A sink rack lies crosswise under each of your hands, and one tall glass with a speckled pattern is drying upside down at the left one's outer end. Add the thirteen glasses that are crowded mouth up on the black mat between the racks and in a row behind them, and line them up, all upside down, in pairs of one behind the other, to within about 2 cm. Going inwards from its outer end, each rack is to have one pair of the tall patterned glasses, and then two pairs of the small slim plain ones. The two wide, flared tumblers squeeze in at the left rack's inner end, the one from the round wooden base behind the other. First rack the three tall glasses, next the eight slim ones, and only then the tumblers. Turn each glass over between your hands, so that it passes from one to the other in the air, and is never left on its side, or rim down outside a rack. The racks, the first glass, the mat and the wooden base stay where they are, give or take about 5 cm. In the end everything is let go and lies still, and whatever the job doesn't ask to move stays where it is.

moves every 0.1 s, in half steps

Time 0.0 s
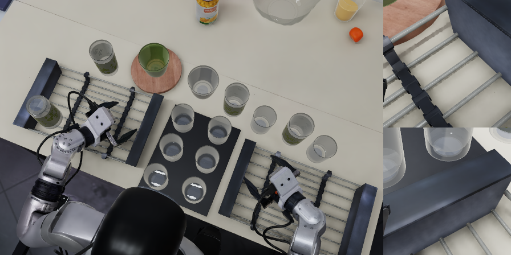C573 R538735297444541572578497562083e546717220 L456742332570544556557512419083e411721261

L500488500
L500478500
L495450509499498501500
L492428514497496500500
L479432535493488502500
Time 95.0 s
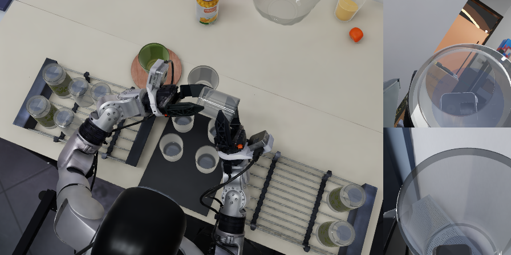C573 R515686320482427565533558574058e517732244 L507686322591461491468443424068e431715296

L514498494
L507498496500500500460e513508498
L506498497499502499460e513508498
L503498497500502500460
L501500499501500501460
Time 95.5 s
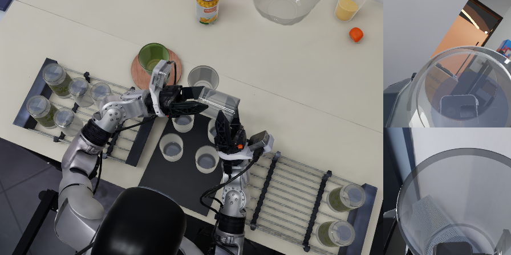C573 R515686320482427565533558574058e517732244 L508686322591460491468443425054e433716296

R504504498500500500525 L499500499501500501460
R508506494500500500525 L494500500501500501460
R521514481496496496521 L482504502506502511490
R534522472491492492500 L468504503511502518490
R539524468487488488500 L452510502517502529490
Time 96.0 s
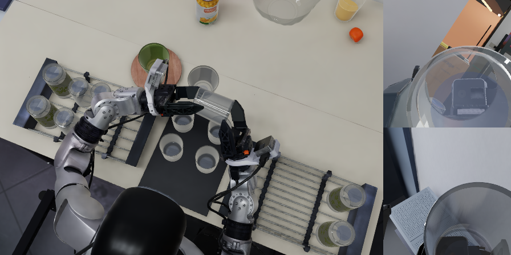C573 R518689316477429567533559574082e522732240 L504689323595472490475443422054e428713297

R539520468485484486500 L446510496517504532490
R529514475484482485500 L440516488520504535490
R525508482484482485500 L440524485518504536490
R517504491488488489500 L434532485520504535490
R514500497493494493500 L430536487518502533490
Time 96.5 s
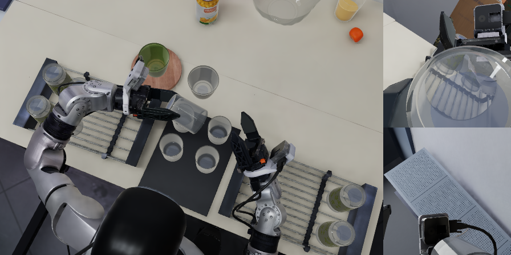C573 R522691312461440569531562572082e533729234 L492695321599500485488448415054e418704295

R511500500 L449522493513502521490
R513500501 L449520493513502521490
R513500501 L443522496515502522490
R511500502 L441526499516498523490
R510502501 L442522501518500522490
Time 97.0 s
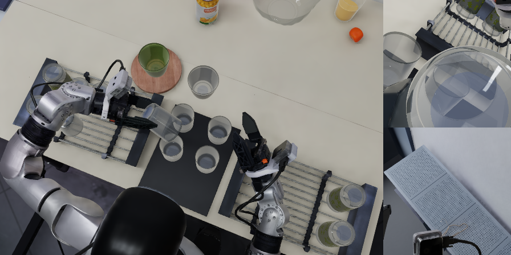C573 R522691312460441570531563571082e534729234 L479704318596523485497454411054e409697290

R507502501 L438524502519502523490
L444522505518500522490
L441522508519500523490
L437524509522500526490
L445520512519500523490e488486481
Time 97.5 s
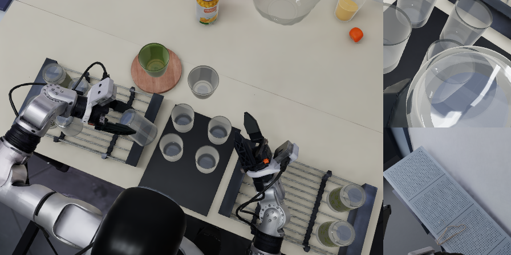C573 R523691312460441570531563571082e534729234 L465713317588546487505464407054e404691283

L445520515521502522490
L438524516522502526490
L442524515516498523490
L441520519519498526490
L438522519521500528490
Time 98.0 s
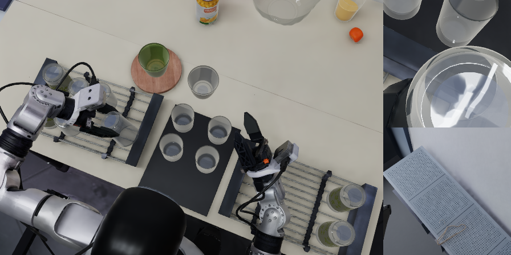C573 R523691312460441570531563571082e534729234 L454720318578562490508475404054e402689280

L444522519519500526490
L448516520519500523490
L454514520518498522490
L453516519516498523490
L464510515513498518490e497482492
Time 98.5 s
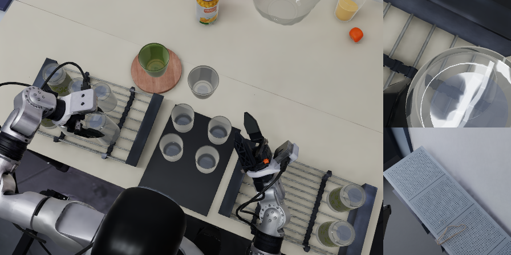C573 R523691312460441570531563571082e534729234 L444725320565576496510486401054e401687277

L468508514513498518490e498480493
L472504515513498518490
L479500516515498514490
L479502516513498515490
L479504513510498515490
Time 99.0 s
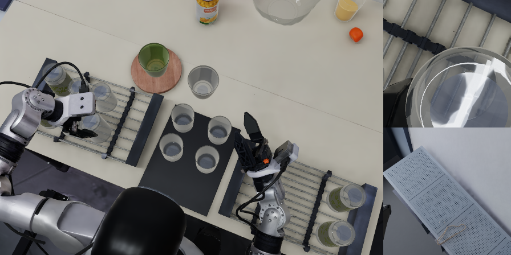C573 R523691312460441570531563571082e534729234 L440727321557582500510493401054e401685276

L478504512512496517490
L476504511511496518490
L481500512510496512490
L486498512506496505490
L490496510504496501490
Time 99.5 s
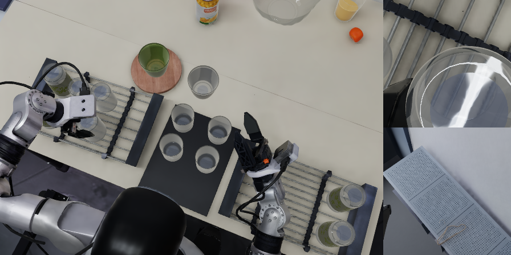C573 R523691312460441570531563571082e534729234 L437729321549587503510498400054e400684276

L492498509
L493498507
L492498509
L493498507
L495498506
hold
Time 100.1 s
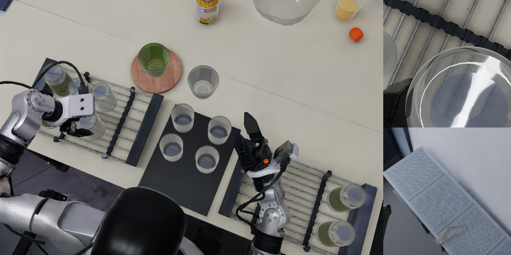C573 R523691312460441570531563571082e534729234 L437728322549587505511500401054e400684276

hold
hold
hold
L499510501
L497522500500500503490
L493540502
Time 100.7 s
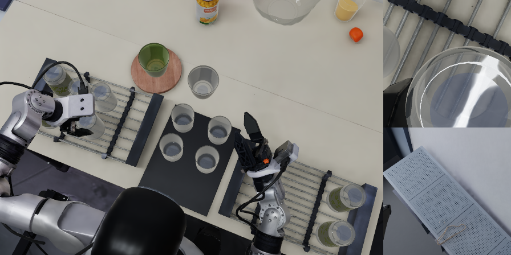C573 R523691312460441570531563571082e534729234 L436730323548588506511501401054e400684276

L490550502497500506490
L487548502
L484546499
L487536499
L490530499
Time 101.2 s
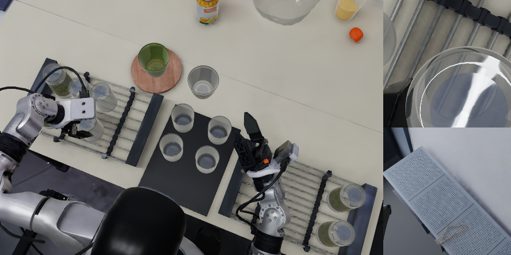C573 R523691312460441570531563571082e534729234 L434739324546589506511501401054e401686277

L496520496
L498514496
L501508496
L501506499
L501498499500500500514
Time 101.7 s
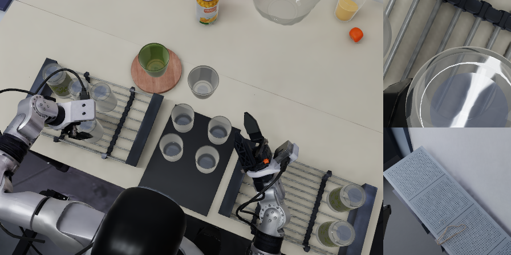C573 R523691312460441570531563571082e534729234 L433741324546589505511500401054e401686277

L503492497500500500514
L503470497500500500512
L504452498
L518446501498502493500
L535446503501500484500
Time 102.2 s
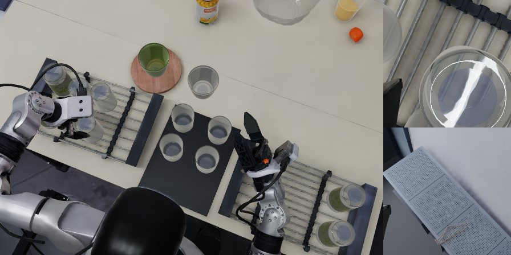C573 R523691312460441570531563571082e534729234 L433735324545589506511501401066e401684276

L559470498501500479500
L578492493499500475500
L563506491498500479500
L560516480494500483510
L569518476494500483510
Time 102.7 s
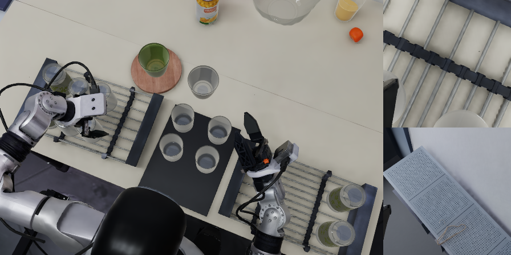C573 R523691312460441570531563571082e534729234 L447731325558581509511504401073e402685278

L584518472495500479506
L584516463494500480500
L581512455492500482500
L579506453492500482500
L573502454492500482500
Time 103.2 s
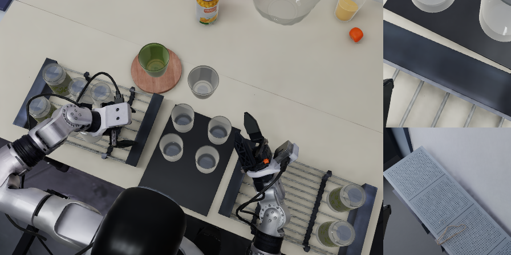C573 R523691312460441570531563571082e534729234 L465731319570571510511504401076e403689281

L562502457492502485500
L551502460494502489500
L541502467494502492500
L534502469494502492500
L523504475494502495500
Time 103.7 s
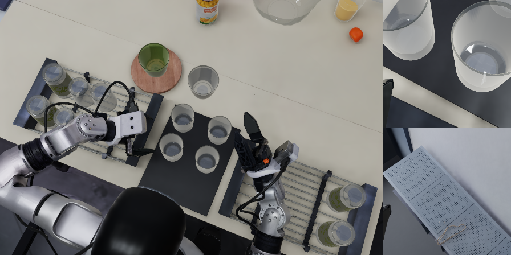C573 R523691312460441570531563571082e534729234 L475729315576565510511503401076e404693282

L519504477493502496500
L519502480494502497500
L519502480496502496500
L518504478496502496500
L518502478496502496500
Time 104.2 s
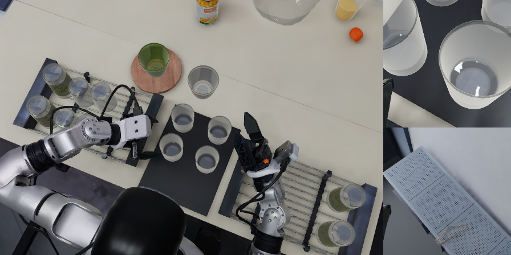C573 R523691312460441570531563571082e534729234 L478729313578562511511503401076e404695283

L516502480493502496500
L511504483494502497500
L507506484494502500500
L504506487494502500500
L504506487494504500500
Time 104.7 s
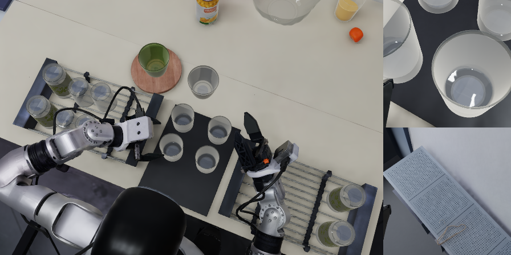C573 R523691312460441570531563571082e534729234 L480728312579561511511503401076e405696284

L504506487494504500500
L502506489
L503504491
L501502493
L501502496
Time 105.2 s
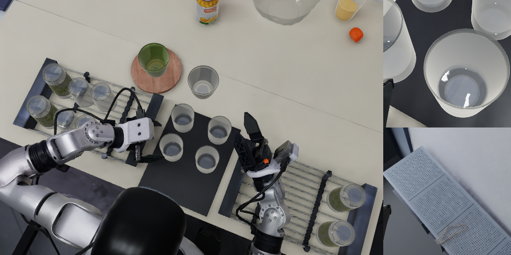C573 R523691312460441570531563571082e534729234 L480729311579561509510501401076e405696284

hold
hold
hold
hold
L508512500
R499502501 L518526501
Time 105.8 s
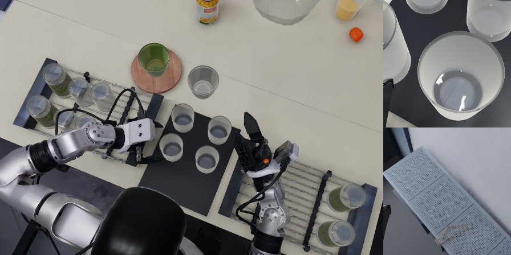C573 R523691312460441570531563571082e534729234 L482730310579560507509499400076e406698284

R500504503500500503500 L530546503
R500506503 L534564504
R500508503 L528564502
R500510503499502501500 L517556502
R499512504499502501491 L504536504
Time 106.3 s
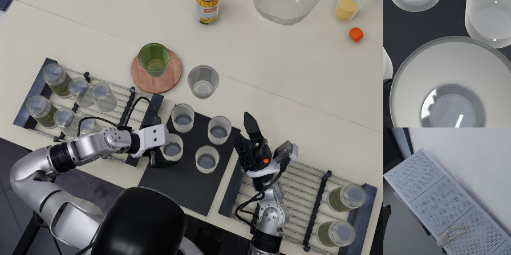C573 R523692312461440570530564571080e533729234 L488741309579561506509498400076e411707287

R500514506500504503491 L504518504
R500518506499502501494 L502506504
R502518504497502503500
R502520504 L503498503504500498460
R502518504499502504500 L503498503504500498460
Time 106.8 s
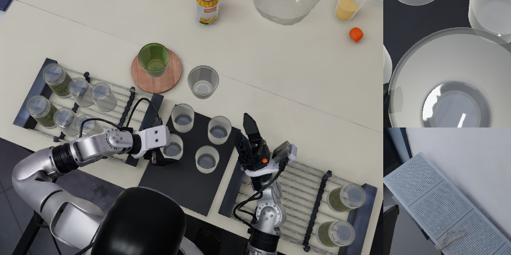C573 R524695313463440571530564570073e532730235 L488742310579561507510499400060e411708287

R500518506 L501494501503500500460
R499518504 L501490499501500499460
R499518504499502501500 L501464499501500499460
R497516503 L501440501500500497460
R497514503499504501500 L506416503494500486490
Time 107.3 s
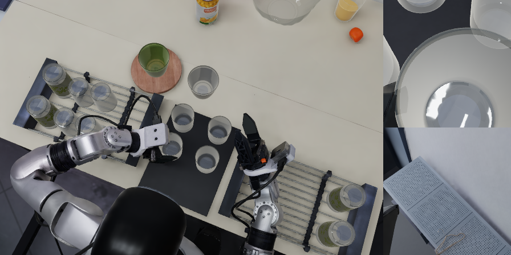C573 R524697314465439571530565570073e531730235 L488739310578562508510500401058e411706288

R499512501 L509408503489498476490
R499508501 L507432504492498479490
R497508500499500501500 L511438505489498473490
R497508500499500504500 L513440507482496467490
R497506500 L519436515479494458490
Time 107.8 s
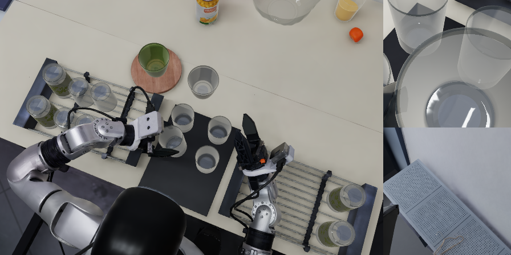C573 R524698314467439572530565570073e530730235 L489726311586550504511489401058e410704287

R497504500497502503500 L522438518480494454490
R496502499 L525440520480496454490
R494498497500502503500 L525438520480496454490
R494490497 L528434520480496454490
R496490496500502503500 L528432520480494454490
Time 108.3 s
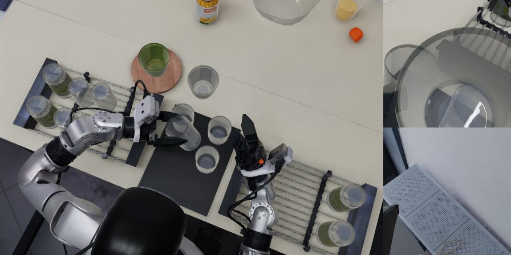C573 R524698314469439573530566569073e529731234 L495715314598522502509470405058e413711287

R494490495 L528432520477496454490
R496486493502502504500 L525434520477496454490
R497484494 L523434519480496454490
R497484494 L522434518480494454490
R497484494500502503500 L522432518480494454490
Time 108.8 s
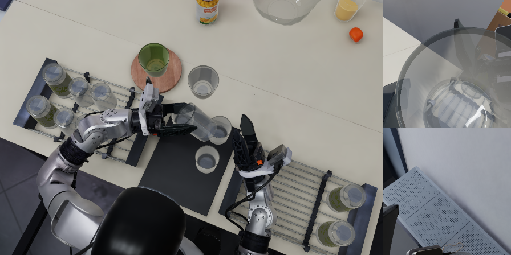C573 R523696313471438573530567568073e528731233 L501703318599489505499451413058e421718287

R497484492 L522432515479496455490
R497486492502502504500 L520436513479496455490
R497488494 L517442511482498458490
R498490496 L513456507486500468490
R498490496500502503500 L510462504488500472490
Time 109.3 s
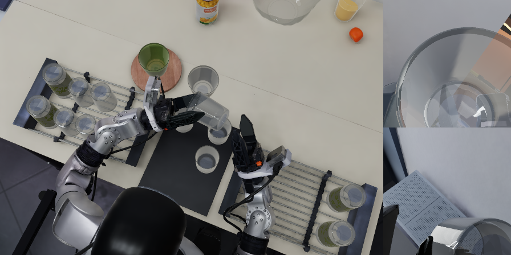C573 R523694312472438573530567568073e527732233 L505694322593465513488441420058e429724286

R498490496 L510464501488500472490
R500492497 L510464498489500471490
R500494497 L507470498494500478490
R500494497500500503500 L506472497491500475490
R498494496 L507472496488500469490
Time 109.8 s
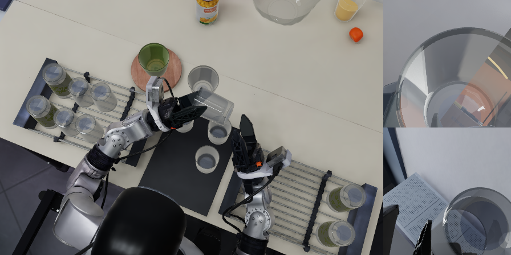C573 R523693312473438574530567568073e527732232 L507689323585451519480437425058e434727284

R498494496 L507472496488502469490
R498496496502500504500 L505478494491502475490
R499496499 L504482493492502479490
L504482490495502485490
L503486491500504492490
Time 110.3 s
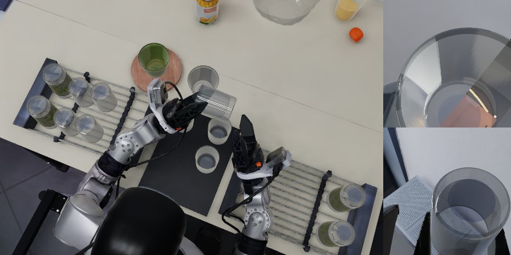C573 R523692312475437574530567568073e526732232 L507687324577442524472434430058e439730282

L504488490501504496490
L502488489501504496490
L504486487503504494490
L504486487503504494490
L502488489501504496490
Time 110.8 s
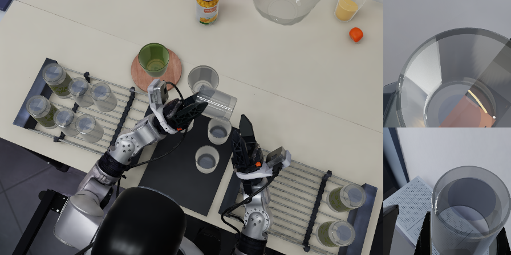C573 R522692312475437573529567568073e526732232 L507687323577441524471435430058e439730282

L501490493
L501494496
hold
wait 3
R492494509
R482486519
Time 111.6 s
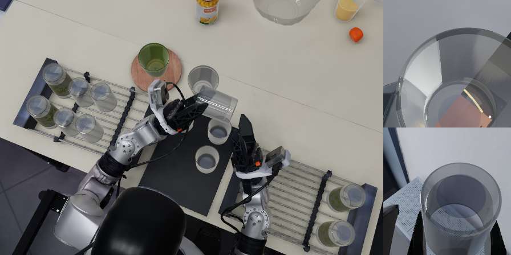C573 R522691312475437573528568568073e525732233 L507686323577440523470435430058e440730282

R469476534
R460472542
R465480538
R474490531
R486500517
